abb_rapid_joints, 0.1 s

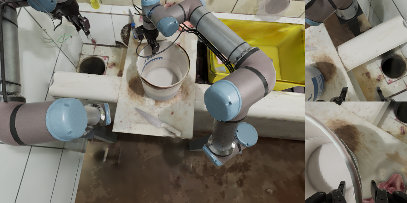R joints 127 -66 75 -94 -89 98, 425 55 228, -9 -4 -100, 86 50 -9, 48. L joints -77 -75 -94 -106 87 42, 378 374 395, -5 -8 -100, 47 88 -9, 48. Camera -147 5 1063, 30 2 -95, 10 -100 1
T_ROB_R: MoveAbsJ [127.1,-65.7,74.7,-94.0,-88.6,97.6], vmax, fine, tool0;
T_ROB_R: g_MoveTo 48.3;
T_ROB_L: MoveAbsJ [-77.0,-74.5,-93.5,-105.7,86.7,41.7], vmax, fine, tool0;
T_ROB_L: g_MoveTo 48.3;

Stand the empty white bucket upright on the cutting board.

T_ROB_R: MoveAbsJ [127.0,-65.6,66.0,-85.3,-88.6,97.4], vmax, fine, tool0;
T_ROB_R: g_MoveTo 48.1;
T_ROB_L: g_MoveTo 48.0;
